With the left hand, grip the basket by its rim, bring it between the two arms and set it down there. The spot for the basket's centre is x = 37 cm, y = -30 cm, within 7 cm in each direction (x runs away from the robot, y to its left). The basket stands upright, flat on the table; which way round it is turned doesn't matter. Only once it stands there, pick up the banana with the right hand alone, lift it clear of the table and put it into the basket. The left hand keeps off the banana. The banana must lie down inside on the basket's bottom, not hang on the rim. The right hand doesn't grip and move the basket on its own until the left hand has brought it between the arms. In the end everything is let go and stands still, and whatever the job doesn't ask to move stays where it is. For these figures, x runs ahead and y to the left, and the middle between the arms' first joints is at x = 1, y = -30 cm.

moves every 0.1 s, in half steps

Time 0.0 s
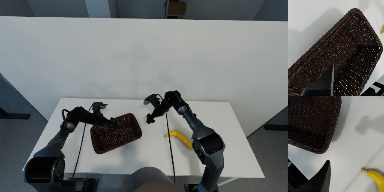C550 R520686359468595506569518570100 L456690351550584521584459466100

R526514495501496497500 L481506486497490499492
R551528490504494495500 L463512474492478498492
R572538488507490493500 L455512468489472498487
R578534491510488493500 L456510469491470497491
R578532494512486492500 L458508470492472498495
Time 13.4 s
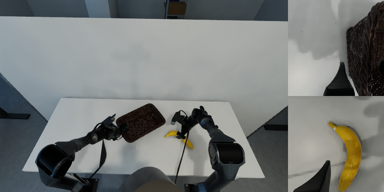C550 R565710350483598510554501584100 L473714351528587540578455543065

L499506498
L499506498
R502522503 L493488490
R505546504 L487468480
R506570506500498500488 L479446468
R505586504498498501488 L474432462
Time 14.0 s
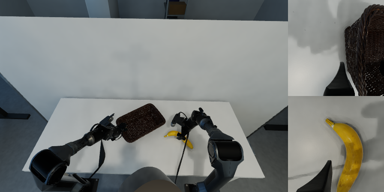C550 R566717351484598510552500585093 L471709349528587540578455543065

R501566504497500502494 L478450471
R498556504499500503489 L469450475
R498550504499502503489 L459446474
R498542501499502503494 L462454479
R497534499497502502493 L458462484
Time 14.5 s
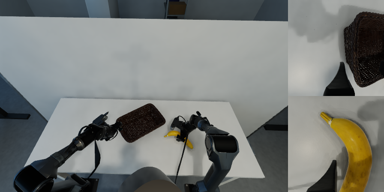C550 R567727351484598510552500586078 L465698344528587540579455542065

R497526499497502502494 L451466487
R494520499497502502460 L460476491
R494514499499502503460 L478488493
R496510498499502503460 L491498497
R496508498498502504460 L494498499
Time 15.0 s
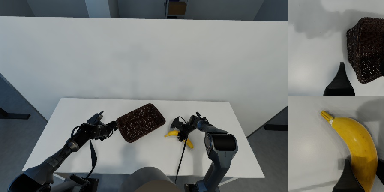C550 R567729351483598510552500586038 L460694343528587540579456542065

R496508498497502502463 L496498498
R496508498497502502464 L496498498
R495508496497502502464 L496500498
R495488496497500502490 L496500498
R496466498497498502490 L496498498
R496440498498488501490 L496498498
R497426499498480501490 L496500498
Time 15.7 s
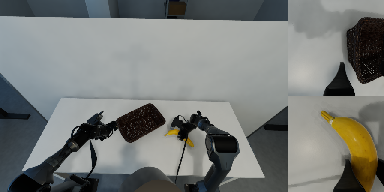C550 R566724352482598510549500587038 L460694343528587540579456542065

R497430499498476501490 L496500498
R499454498498482501490 L496498498
R498462497497486499490 L496498498
R499466498497488499490 L496500498
R499464498498488501490 L496498498
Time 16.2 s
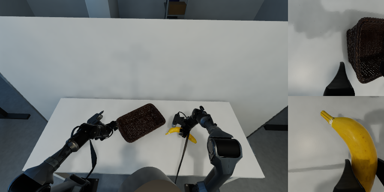C550 R567715352482598507539501592038 L460694343528587540579456542065

R499468498500488500490 L496498498
R499472498500488500490 L496500498
R497474499498490501490 L496498498
R497476499498492501490 L496498498
R497476499498492501490 L496498498
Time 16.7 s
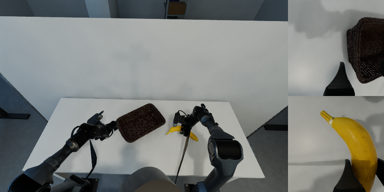C550 R566710352481598506533501594037 L460694343528587540579456542065

R500478500500492500490 L496498498
R500484500 L496498498
R500488500
R500492500
R498492501
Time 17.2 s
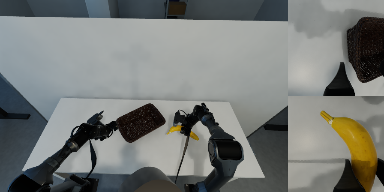C550 R567709352481598506531500595037 L460694342528588539579456542065

R498492501
R498494501
R499494498
R499494498
R499494498
R497494499
R497494499
R498496501
R498496501
R498494501
R498496501
R498496501
R497470502501494502490
R494444502501490502490
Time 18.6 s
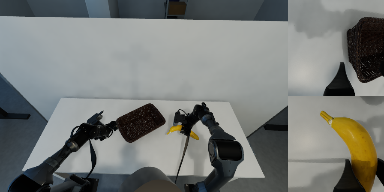C550 R566708352481598506530500595037 L460694342527588539579456543065

R463426510506478501490
R436422516508470502490
R414448519507468500490
R408472518506472501490
R410492519503474501490
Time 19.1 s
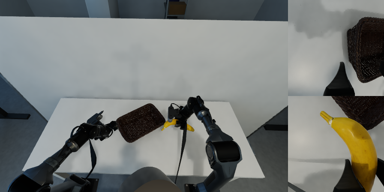C550 R554695356479597509511493599037 L460694342527588539579456543065

R435504514498484501490
R435506514500484500490
R429506516501482502490
R415504520504480502490
R433504516502486503490
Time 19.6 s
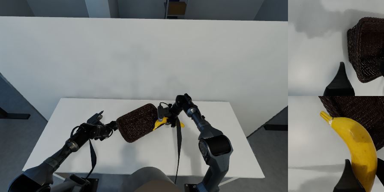C550 R539695360477597508497491600037 L460694342527588539579456543065

R432504517505484504490
R425504521508482504490
R413504524509480506490
R430502518508484504490
R430502520509484506490
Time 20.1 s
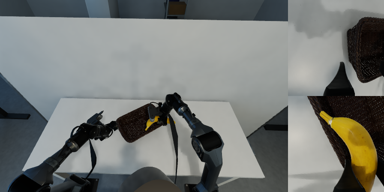C550 R527696363475596509486487598037 L460694342527588539579456543065

R420502524513482508490
R408502528516478509490
R426502518513482508490
R426510518510482508490
R421518522507480507490
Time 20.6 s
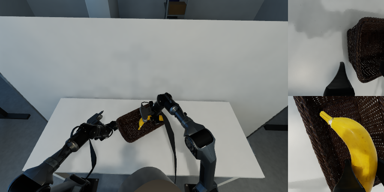C550 R515696366471595513474479594037 L460694342527588539579456543065

R411524525507478507490
R425548517502480503490
R443568509498484501490
R460578505496488498490
R473578503489492495490
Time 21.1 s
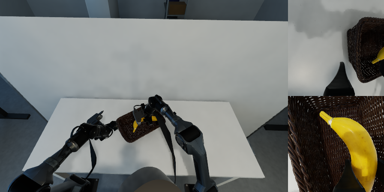C550 R503709370471595510461479590037 L460694342527588539579456543065

R479568502486496493490
R486558500484498491490
R489550495483498489490
R493534493487500492490
R494528492489500495490
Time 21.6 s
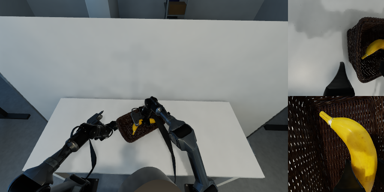C550 R502719371475597502459488590037 L460694342527588539579456543065

R496526493493500497490
R494524494493500497490
R494524494493500497490
R494524494
R496522493
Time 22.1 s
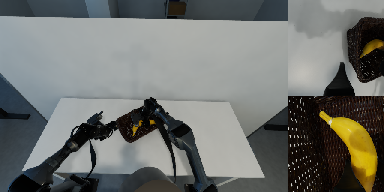C550 R502722371477597499459491591037 L460694342527588539579456543065

R494522494
R494520494
R496518493
R496514493
R494512494
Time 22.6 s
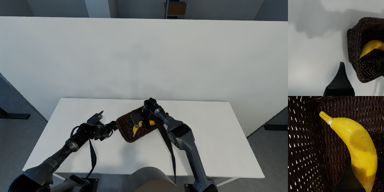C550 R502724370477597498459492591037 L460694342527588539579456543065

R495510496
R492510496
R493510497
R493510497
R492510496
R493508497
R493508497
R493508497
R493508497
R493508497
R493508497
R493508497497502499526
R493506497497502499526
R493502497500500500522
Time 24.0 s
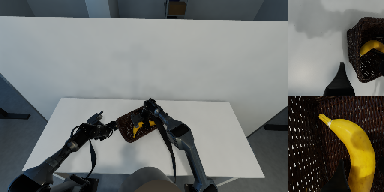C550 R502725370478597497459493591059 L460694342527588539579456543065

R494498499500500500505
R496498501
hold
hold
R497470499504502502500
R497442499506502506500
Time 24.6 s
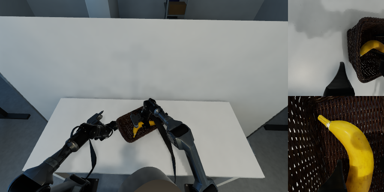C550 R501724370477597499459492591062 L460694342527588539579456543065

R501400494514500510500
R507372488519500514500
R515368476520500516500
R519374471521500517500
R512420478513500513500
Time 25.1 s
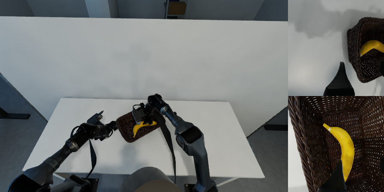C550 R503700367470595510460477589062 L460694342527588539579456543065

R505458489507500510500
R501488497
hold
R500496500
R500496500
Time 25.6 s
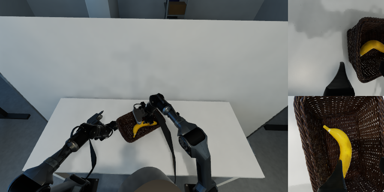C550 R503698366468594512460475588062 L460694342527588539579456543065

R500496500
R500494500
R500494500
R500494500
R500494500
R500494500
R500494500
R500494500
hold
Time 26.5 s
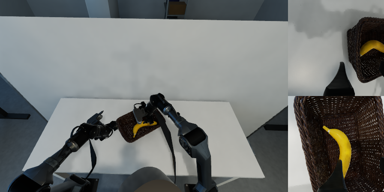C550 R503697366467593512461475588062 L460694342527588539579456543065

hold
hold
hold
hold
hold
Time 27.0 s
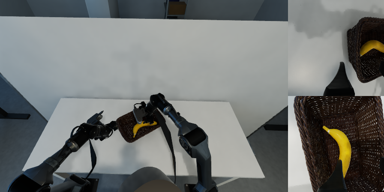C550 R503697366466593512461474588062 L460694342527588539579456543065

hold
hold
hold
hold
hold
